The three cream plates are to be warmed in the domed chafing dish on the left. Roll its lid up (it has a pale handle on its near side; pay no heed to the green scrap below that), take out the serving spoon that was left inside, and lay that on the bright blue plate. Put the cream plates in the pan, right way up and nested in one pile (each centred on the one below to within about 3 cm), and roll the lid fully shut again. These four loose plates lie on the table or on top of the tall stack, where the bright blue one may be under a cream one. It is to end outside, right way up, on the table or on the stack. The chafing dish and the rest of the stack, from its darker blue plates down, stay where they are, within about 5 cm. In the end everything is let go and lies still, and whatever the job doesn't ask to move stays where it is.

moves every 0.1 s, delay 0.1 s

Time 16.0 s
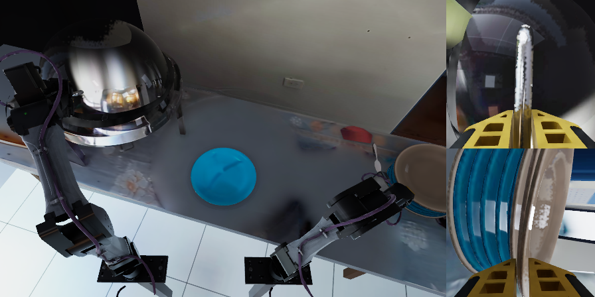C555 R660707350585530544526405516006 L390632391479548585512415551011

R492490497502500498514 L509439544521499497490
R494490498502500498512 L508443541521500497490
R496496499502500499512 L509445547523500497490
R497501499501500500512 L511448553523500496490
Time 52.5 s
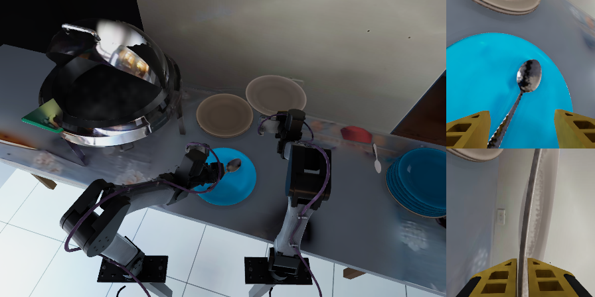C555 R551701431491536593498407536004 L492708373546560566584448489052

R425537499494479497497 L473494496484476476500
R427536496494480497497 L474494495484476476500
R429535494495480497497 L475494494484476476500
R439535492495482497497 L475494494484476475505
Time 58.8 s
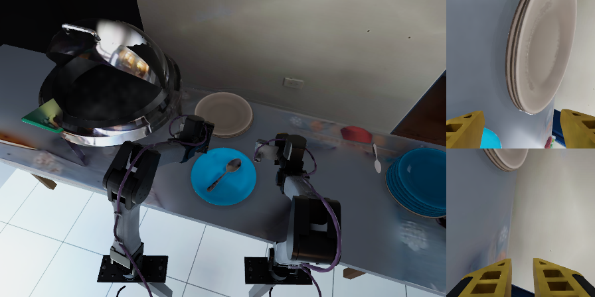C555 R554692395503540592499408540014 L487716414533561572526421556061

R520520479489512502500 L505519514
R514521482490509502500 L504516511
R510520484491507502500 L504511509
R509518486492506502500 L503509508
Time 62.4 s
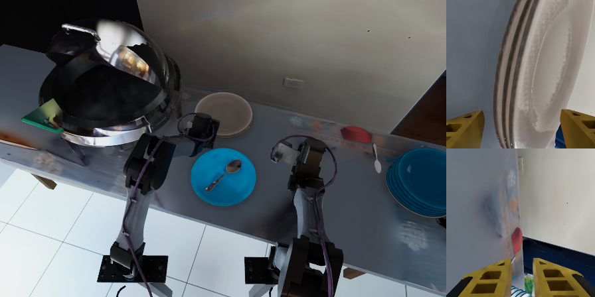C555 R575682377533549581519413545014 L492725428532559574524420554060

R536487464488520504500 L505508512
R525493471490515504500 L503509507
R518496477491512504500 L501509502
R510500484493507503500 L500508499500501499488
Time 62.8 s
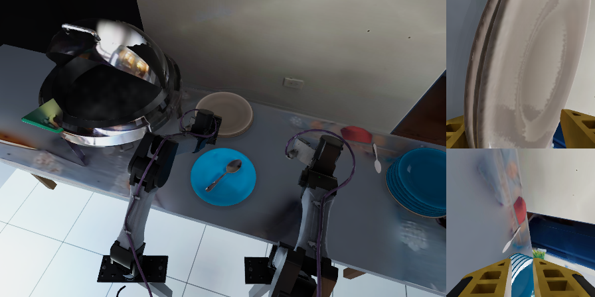C555 R584677369544555571529417547014 L494725432532559574524419554061

R506500489495505502500 L500506497503501498488
R504500493497503501500 L499503497506501497473
R503498495498503501500 L499499496509501496480
R503497496499503501500 L499493497510501495469
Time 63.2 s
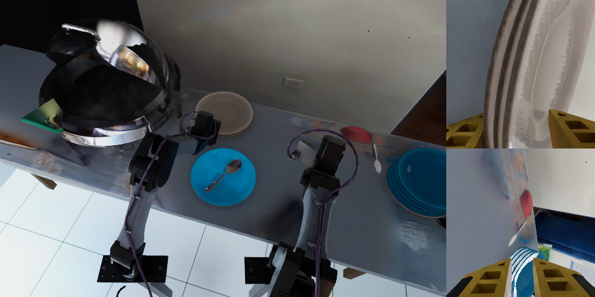C555 R585678368545558568531418549014 L493728431533558575523418553030

R503497496499503501500 L500487498512501495479
R503496497 L500485499510501495479
R503496498 L499490497506501497482
R502498499 L499491497503501499483
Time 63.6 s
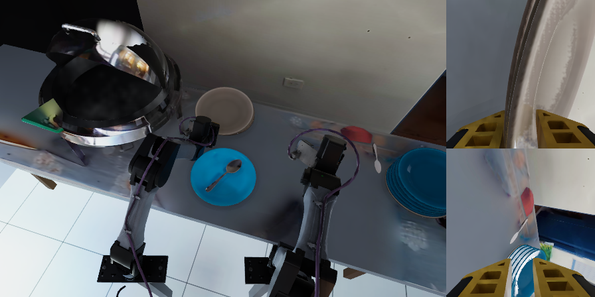C555 R586677367546559567533419549014 L494726431535549580519413545018

L499493496502501499484
L499489495503501499484
L498486494504501498490
L497476490507501497490
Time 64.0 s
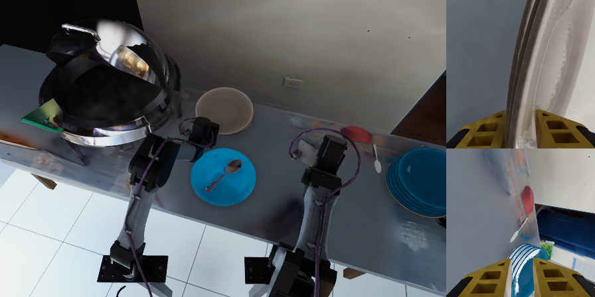C555 R586677366546559566533419549014 L493726431536546581518411543017

L496466488510501496490
L496454483513502495490
L498443482516502494490
L503435476516504494490
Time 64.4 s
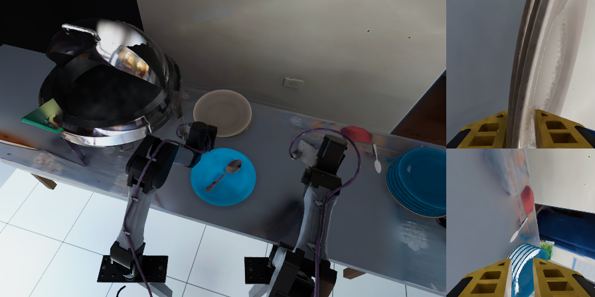C555 R586677366546559566533419549014 L491724425536543583517410539015

L507428473517505493490
L512419470518506493490
L517410469520508492490
L522402469522509491490
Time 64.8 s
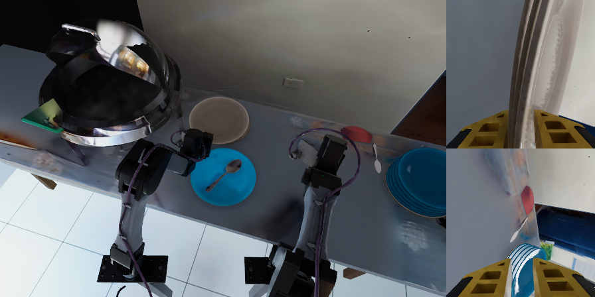C555 R586677366546559566533419549014 L488722412537546580519411542015

L523394470524509489490
L524387472527509487490
L523380474529509486490
L522376478532508484490
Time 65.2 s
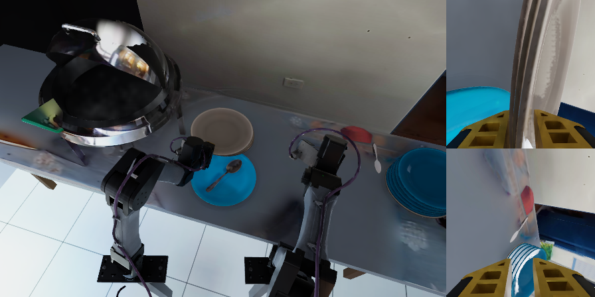C555 R586677366546559566533419549014 L491718397542552575524414546015

L521373482533507482490
L520379491533506482490
L518387496532505482490
L515399504530503483490
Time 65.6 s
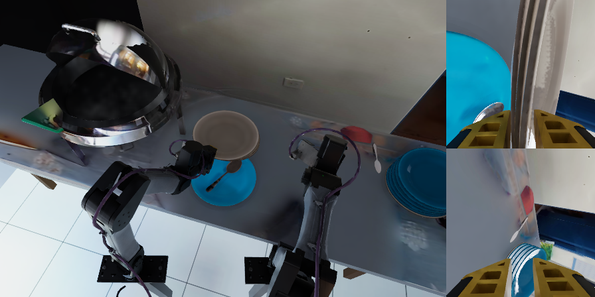C555 R586677366546559566533419549014 L493707388547547574524412540015

L512407507528502484490
L511410510528502484490
L511409511528502484490
L511407512529502483490
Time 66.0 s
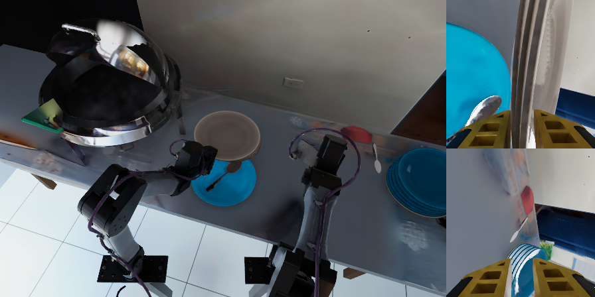C555 R586677366546559566533419549014 L493708387547548574525412541015

L512405512530502483490
L512407513529502483490
L511413513528501484490
L511424513525501485490
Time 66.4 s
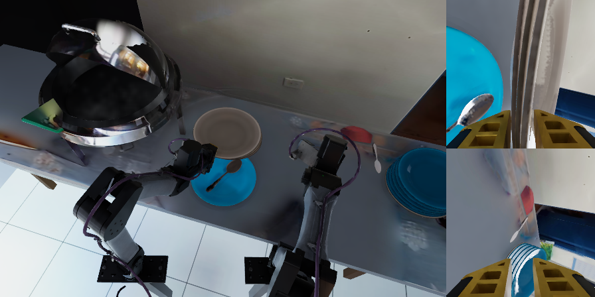C555 R586677366546559566533419549014 L494700387549542576522409536015

L510436513522501487490
L509447512519501489490
L507455511517500490490
L506462509515500491490
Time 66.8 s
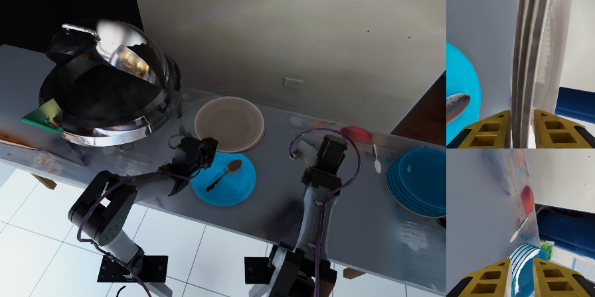C555 R586677366546559566533419549013 L495693389552533579518406528015

L505467507512500492490
L504472506510500493490
L503477504508500494490
L502483503507500496490
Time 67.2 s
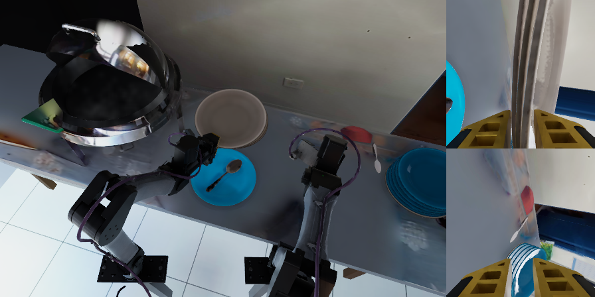C555 R586677366546559566533419549013 L496688390553526581514403522015

L501487502505500497490
L501489501504500497490
L501490501504500497490
L501490501504500497490
L498486495504500497490
L496481488505501497490
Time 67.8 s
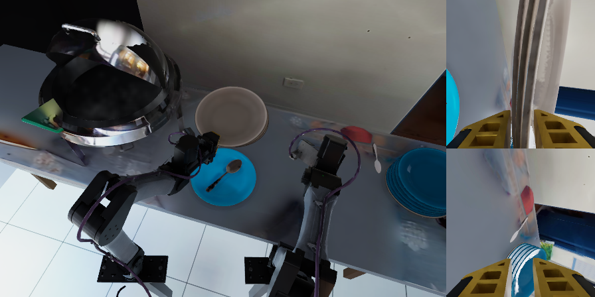C555 R586677366546559566533419549014 L496687390553525581514403521015

L490474476505502497490
L484474464503503498490
L477481456
L474490454497502502490
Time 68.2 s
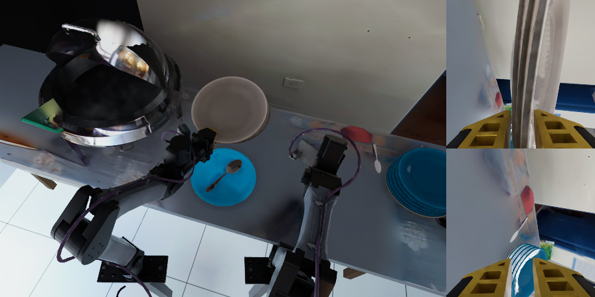C555 R586677366546559566533419549013 L492670382556512582507401510015

L468497454494501503490
L464503456492500505490
L458507460490497506490
L453509465489494506490
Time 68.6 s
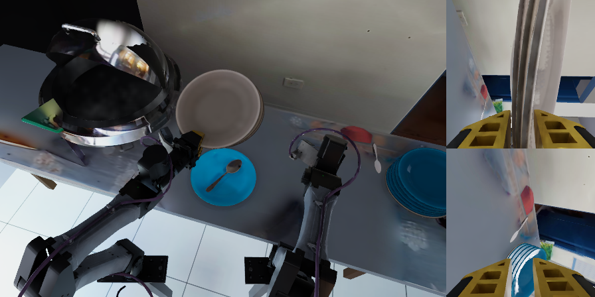C555 R586677366546559566533419549013 L482654366558504581502400503015

L448513471488490507490
L447514476487487507490
L446512479486484506490
L445506480487482505490
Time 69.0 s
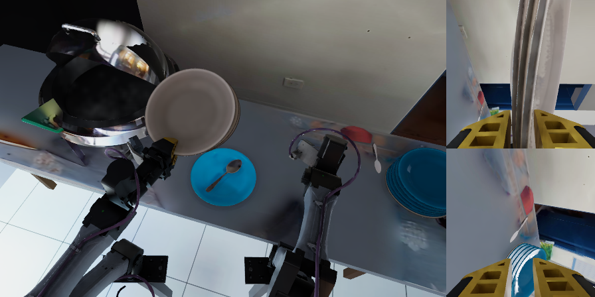C555 R586677367546559566533419549013 L463648355547505588502400504015

L441500480488478504490
L439498481489476503490
L440501485489473502490
L442506489488472501490
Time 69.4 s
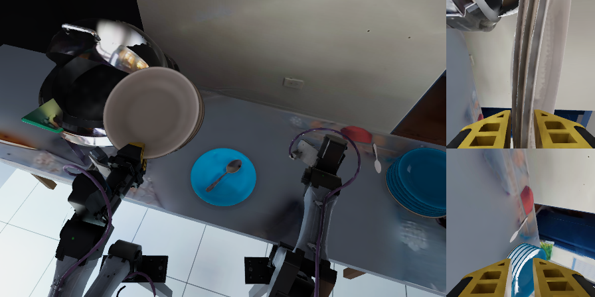C555 R586677367546559566533419549013 L442639346521504598501400504015

L446511494487472500490
L446514500486472499490
L444516508486472498490
L441515515487473498490
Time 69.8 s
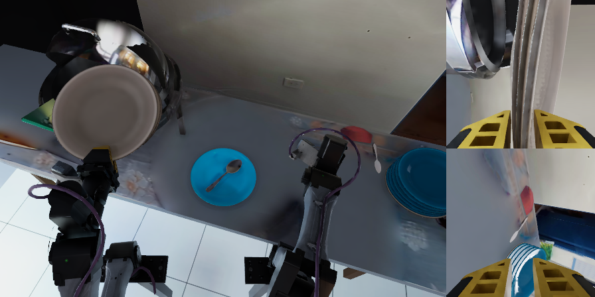C555 R586677367546559566533419549013 L424636341488507599499400507015

L441514528488477497490
L441514538488482496490
L447511549489490496490
L452503555492495498490
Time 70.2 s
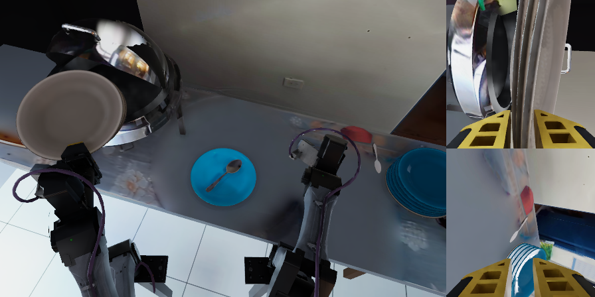C555 R586677367546559566533419549013 L407640348465521591491402519015

L462496560496500499490
L469492562498504501490
L478491563500507501490
L482490565500508502490
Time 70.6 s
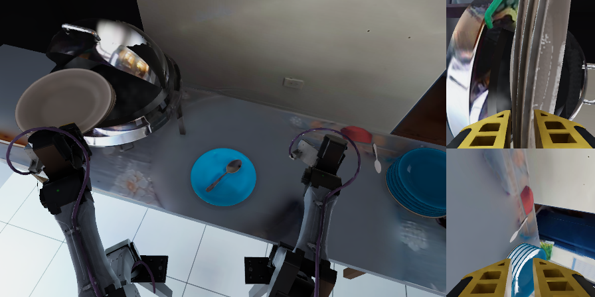C555 R586677367546559566533419549013 L397643366466533588487405530015

L489494566500510502490
L494500567499511501490
L498505564499511501490
L499509562499511500490
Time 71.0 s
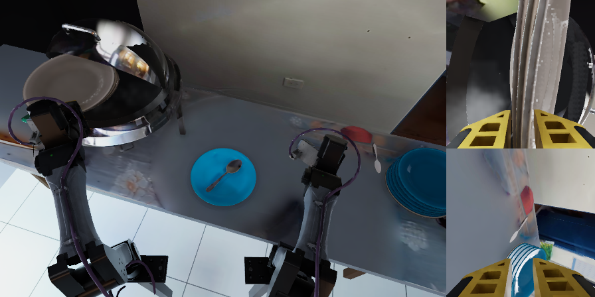C555 R586677367546559566533419549013 L395642384475534591489406533015

L500512559500510501490
L501513557500509501490
L501513554501509501490
L502513553502508501490
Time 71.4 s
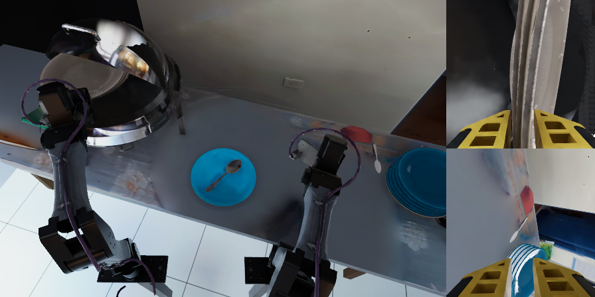C555 R586677367546559566533419549013 L397646399483537592492407536015

L501514550503508501490
L501515548504507501490
L500516546504506501490
L500517546504506501490
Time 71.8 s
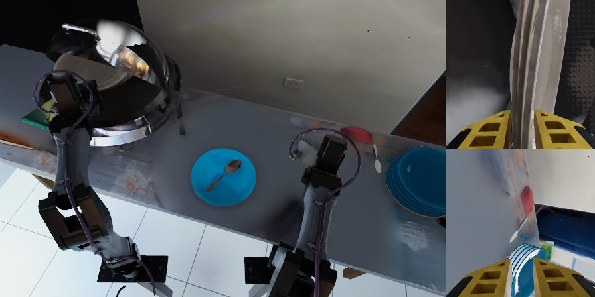C555 R586677367546559566533419549013 L399650411489535593494407535015

L500519540503505501490
L500521534502505501490
L499524523499503501490
L498526516497503501490
